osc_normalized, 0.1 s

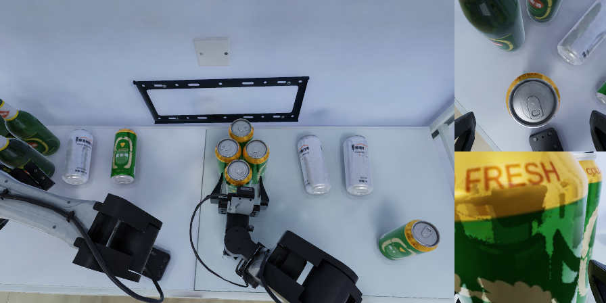R 268 107 82, 96 29 4, 29 -96 -6, 98. L 12 514 205, 13 38 -91, 94 -33 0, 98. Camera -1 3 787, 42 21 -88, 37 -93 -5

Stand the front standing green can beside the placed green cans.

[-0.045, -0.021, 0.053, -0.014, 0.015, -0.003, -1.00, 0.000, 0.000, 0.000, 0.000, 0.000, 0.000, -1.00]
